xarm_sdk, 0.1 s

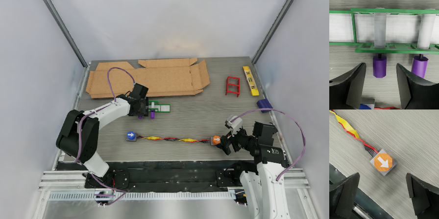R 159 -248 96, 58 50 -64, 66 -75 0, 76. L 335 165 45, 49 0 -87, 0 -100 0, 51. Camera -112 24 853, 50 1 -87, -1 -100 -2
right.set_servo_cartesian([159.1, -247.6, 95.7, -180.0, -50.1, 41.0])
right.set_gripper_position(699)
left.set_servo_cartesian([335.3, 164.7, 45.2, -179.7, -29.4, -0.3])
left.set_gripper_position(464)

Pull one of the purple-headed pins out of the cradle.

right.set_servo_cartesian([159.0, -249.4, 94.7, -179.7, -49.5, 40.2])
right.set_gripper_position(700)
left.set_servo_cartesian([331.7, 165.7, 38.5, -179.5, -29.1, -1.2])
left.set_gripper_position(453)
